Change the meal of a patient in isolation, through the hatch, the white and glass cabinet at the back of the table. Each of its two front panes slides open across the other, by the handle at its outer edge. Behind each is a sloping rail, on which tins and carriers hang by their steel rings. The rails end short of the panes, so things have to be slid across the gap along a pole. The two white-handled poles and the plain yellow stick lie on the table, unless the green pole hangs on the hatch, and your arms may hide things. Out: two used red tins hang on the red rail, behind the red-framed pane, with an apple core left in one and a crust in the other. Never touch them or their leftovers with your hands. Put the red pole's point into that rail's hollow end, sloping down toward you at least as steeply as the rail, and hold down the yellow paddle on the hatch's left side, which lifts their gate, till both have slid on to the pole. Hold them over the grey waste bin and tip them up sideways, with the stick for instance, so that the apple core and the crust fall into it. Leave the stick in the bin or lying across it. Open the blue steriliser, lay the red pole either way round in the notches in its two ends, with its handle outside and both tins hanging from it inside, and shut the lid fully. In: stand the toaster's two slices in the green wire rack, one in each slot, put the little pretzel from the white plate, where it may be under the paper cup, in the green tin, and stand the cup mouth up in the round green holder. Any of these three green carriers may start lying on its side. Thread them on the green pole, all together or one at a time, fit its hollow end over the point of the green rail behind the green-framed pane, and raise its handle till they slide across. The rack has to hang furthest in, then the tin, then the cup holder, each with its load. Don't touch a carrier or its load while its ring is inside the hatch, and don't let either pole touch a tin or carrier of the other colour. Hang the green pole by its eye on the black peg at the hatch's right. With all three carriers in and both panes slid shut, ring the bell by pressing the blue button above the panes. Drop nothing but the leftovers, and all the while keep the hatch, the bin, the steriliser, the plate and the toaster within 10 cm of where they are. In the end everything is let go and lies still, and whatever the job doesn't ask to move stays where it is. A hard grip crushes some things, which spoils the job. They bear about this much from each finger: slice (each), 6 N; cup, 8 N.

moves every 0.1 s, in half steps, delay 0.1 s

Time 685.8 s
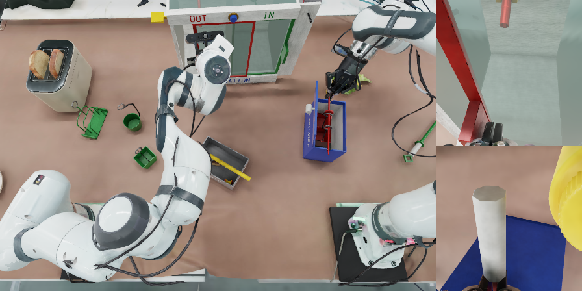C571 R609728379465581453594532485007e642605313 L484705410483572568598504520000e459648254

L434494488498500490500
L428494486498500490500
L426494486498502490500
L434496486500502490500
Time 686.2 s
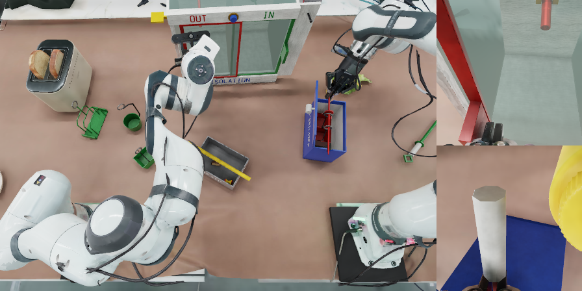C571 R609728379465581453594532485007e642605313 L474704410483572567598504520000e458645252

L442498486498502490500
L454498487498500492500
L462498489498500492500
L462500491498498492500
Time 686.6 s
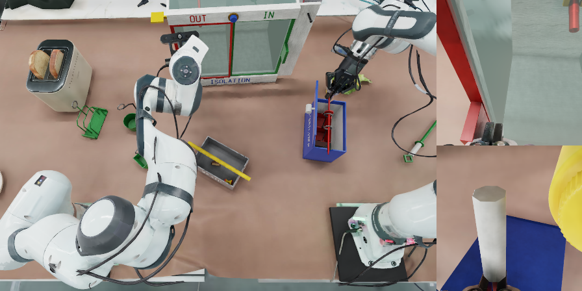C571 R609728379465581453594532485007e642605313 L467704409484572568598503519000e456641251

L462502493500498494500
L462502493500496494500
L462504495
L480500493
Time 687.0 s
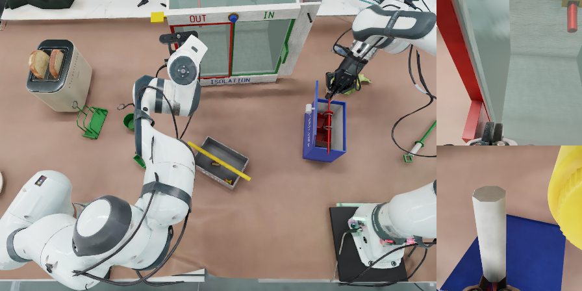C571 R609728379465581452594531484007e642605313 L467703408486572568598502518000e455640251

L498496490
L511474476
L523452463
L531438457
L531438457
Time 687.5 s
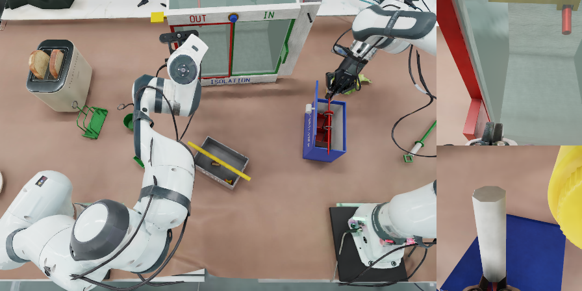C571 R609728379465581452594531484007e642605313 L469700406487573567598501518000e455639248

L523448463
L513460470
L505470478502494500500
L500476484502494500500
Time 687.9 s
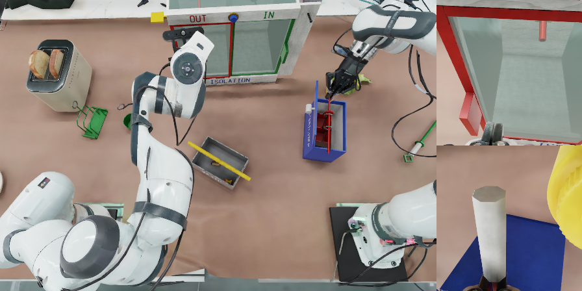C571 R609728379465581452594531484007e642605313 L474692400488573567599500517000e453637242

L500480488502494500500
L500482490502492500500
L500482490502492500500
L500482490502492500500
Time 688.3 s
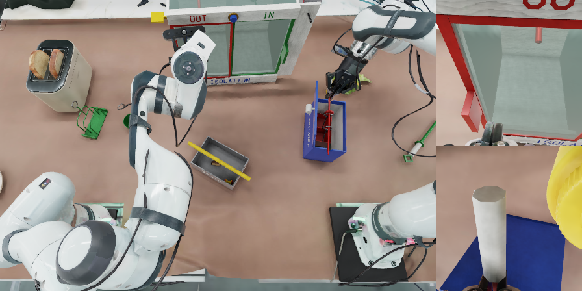C571 R609728379465581452594531484007e642605313 L475689398488574567599501517000e452637241

L502480490504494500500
L502486494504494498500
L500490496504494498500
L496496500502492500500
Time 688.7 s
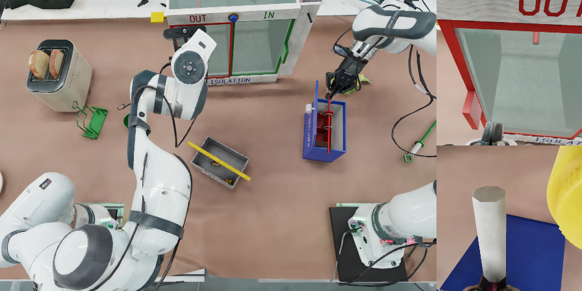C571 R609728379465581452594531484007e642604313 L476687397488574567599501517000e451636239

L494498500502492500500
L494498502502492500500
L496496502504494500500
L498496502504494500500
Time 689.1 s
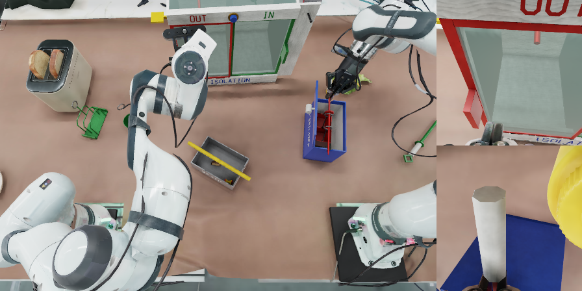C571 R609728379465581452594531484007e642604312 L475687396488574566598500518000e451636239

hold
Le498496500
Le498496500
hold
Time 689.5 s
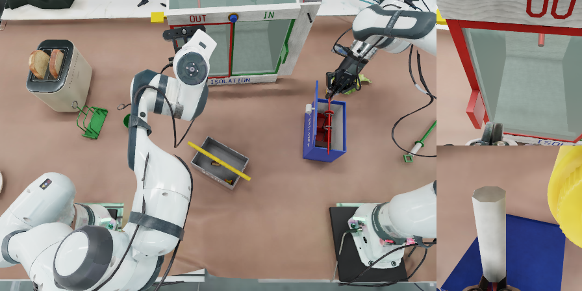C571 R609727379465581453594531484007e642604312 L475686396486573567598501521000e451637239

L504500502
hold
hold
hold
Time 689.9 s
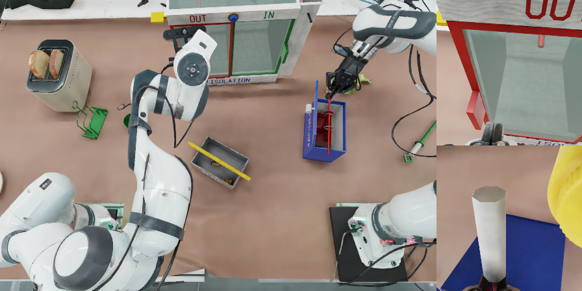C571 R609727379465581452594531484007e642604312 L475686396485572567598501521000e451637239

hold
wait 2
R502500500 L476488497500502496500
R502500498 L450472495504504494500
L426458490506504492500
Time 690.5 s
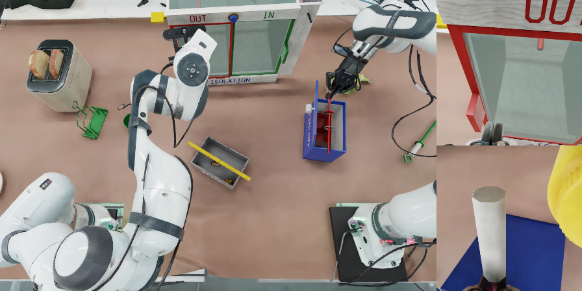C571 R609727379465581452594531484007e642604312 L475685397486572568598500520000e451637239

L436468482502506494500
R502500498500500500516 L435470476498508492500
R502500498500500500516 L435472474498510490500
R502500498500500500516 L427466478500510488500
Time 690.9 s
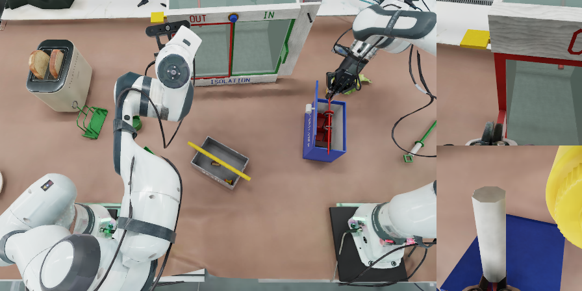C571 R609727379465581452594531484011e642604312 L464678397485568572598499521000e448633235

R502502500500500500506 L445476480498508488500
L441482478498508488500
L437482478500508488500
L425478478502508488500
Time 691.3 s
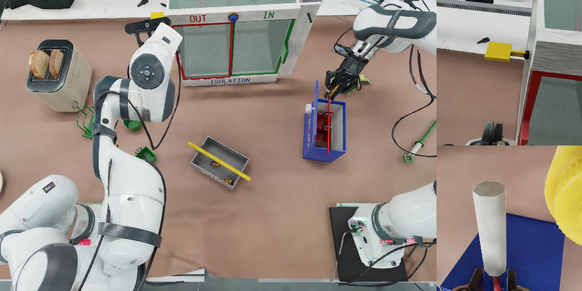C571 R609727379465581452594531484022e643604312 L453672395488566574598496520000e444628231

L443486480500506488500
L439492478498506488500
L437492478500506488500
L425490478500506488500
